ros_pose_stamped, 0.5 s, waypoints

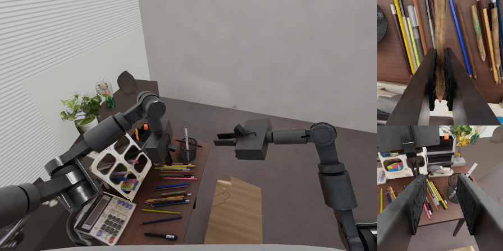R 538 -122 261, 41 79 -46, 89 -46 0, 30. L 546 79 115, -5 -18 -98, -98 18 2, 6. Base. Camera 57 0 746, 76 -1 -65, -1 -100 0
right_pose: {position: {x: 0.5375, y: -0.1218, z: 0.2610}, orientation: {x: -0.730, y: -0.444, z: -0.443, w: 0.271}}
right_gripper: {position: 0.0298}
left_pose: {position: {x: 0.5458, y: 0.0790, z: 0.1148}, orientation: {x: 0.637, y: -0.765, z: 0.052, w: 0.077}}
left_gripper: {position: 0.0062}
base: {forward: 0.0000, left: 0.0000, turn_left: 0.000}

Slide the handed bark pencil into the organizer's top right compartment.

right_pose: {position: {x: 0.4969, y: -0.0002, z: 0.2724}, orientation: {x: -0.727, y: -0.446, z: -0.446, w: 0.272}}
right_gripper: {position: 0.0283}
left_pose: {position: {x: 0.5193, y: 0.1697, z: 0.2122}, orientation: {x: 0.531, y: -0.820, z: 0.116, w: 0.182}}
left_gripper: {position: 0.0012}
